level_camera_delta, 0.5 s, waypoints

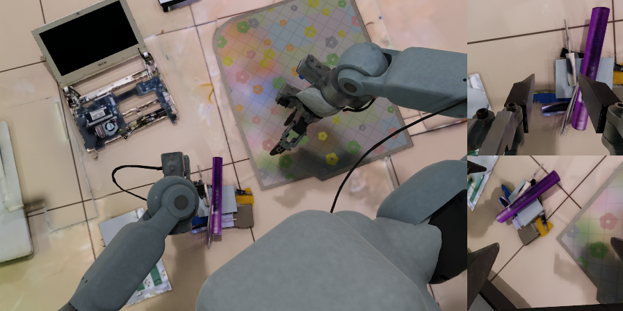R 102 1263 301, -48 83 -27, 37 47 80, 101. L -108 1321 197, 1 97 23, 99 -4 12, 40. Camera 1467, 0 98 20, 100 0 0

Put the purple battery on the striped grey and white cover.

R502501503500500499500 L562560520474515503498
